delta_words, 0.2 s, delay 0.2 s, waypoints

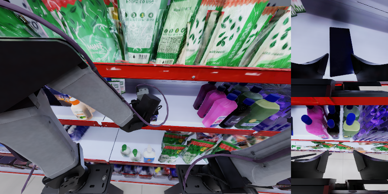R 516 203 159, 0 56 83, 100 1 0, 87. L 11 366 362, 5 36 93, 98 -19 2, 81. Camera 417, 1 61 79, 100 -1 0

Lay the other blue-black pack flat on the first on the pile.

R right 0 L right 13 down 23 near 19 tipnear 7 cw 3 tipleft 18 close 11
